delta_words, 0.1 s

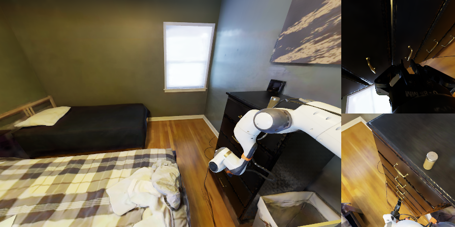R 523 795 716, 70 40 59, -42 90 -11, 30. Camera 333, 0 46 89, 100 0 0

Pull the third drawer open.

R right 7 down 48 away 20 tipaway 2 cw 1 tipleft 4 close 1
